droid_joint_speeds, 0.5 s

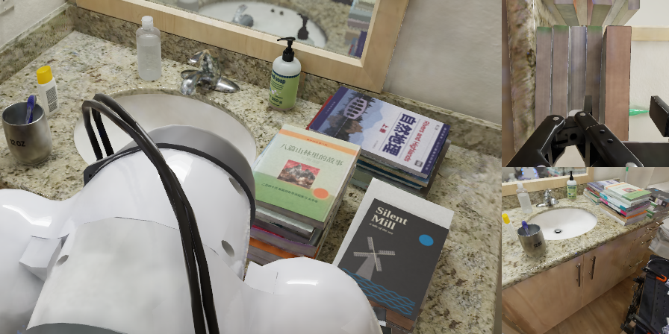R joints -111 24 5 -139 92 92 -75, 489 139 105, 30 95 1, -1 0 100, 60. Camera 210 -266 813, 13 72 -68, 99 -10 8

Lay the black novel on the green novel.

[0.07, 0.00, 0.03, 0.01, 0.09, 0.03, 0.00, 0.31]
